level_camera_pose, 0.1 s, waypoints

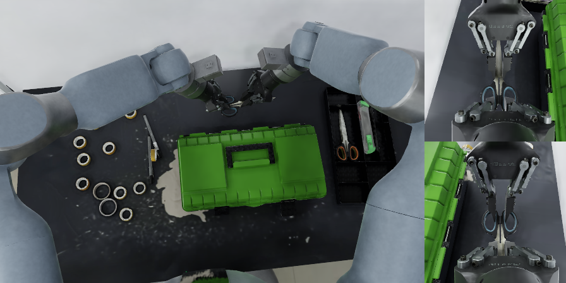R 87 948 415, -46 88 -9, -20 0 98, 13. L 42 943 406, 46 88 9, 19 0 -98, 17. Camera 1014, 0 95 30, 100 0 0
R522737354454588491480500598013 L511736352546588509519500402017

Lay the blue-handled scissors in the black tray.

R522737354454588491481500598000 L510735352546588509519500402029
